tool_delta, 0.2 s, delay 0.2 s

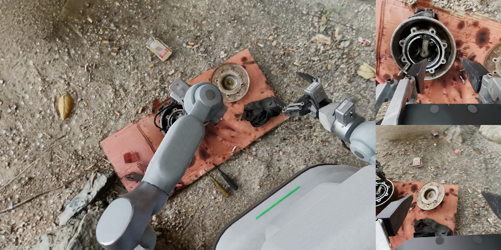R 284 1028 237, -56 56 61, 73 -1 68, 101. L 6 1157 178, -11 99 8, 63 1 78, 54. Camera 1283, 0 99 11, 100 0 0

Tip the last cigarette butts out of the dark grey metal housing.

L499508496498499500499
